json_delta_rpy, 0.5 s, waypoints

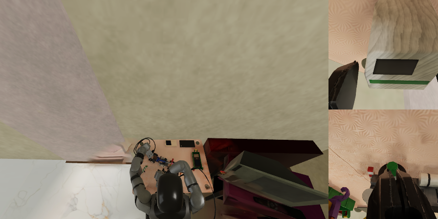R 197 13 62, 27 -30 -92, 44 88 -16, 4. L 398 221 54, 27 27 -92, -72 69 -1, 72. Camera -55 50 1145, 64 0 -77, 2 -100 2

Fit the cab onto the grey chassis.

{"right": {"position": {"x": 10.8, "y": 7.8, "z": 0.0}, "rotation": {"roll": 1.0, "pitch": -1.9, "yaw": 0.9}, "grip": 0.55}, "left": {"position": {"x": -0.2, "y": 0.5, "z": -0.5}, "rotation": {"roll": 0.2, "pitch": 0.1, "yaw": -0.2}, "grip": 0.41}}
